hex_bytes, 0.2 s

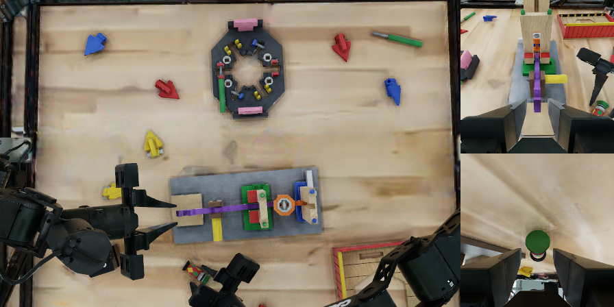R -84 845 -197, -57 72 40, -57 1 -82, 36. L -129 751 -68, 82 57 6, 7 1 -100, 26. Camera 870, -3 100 5, 100 3 0

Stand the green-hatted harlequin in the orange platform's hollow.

8068098318008008008AA800800800800800800AAA
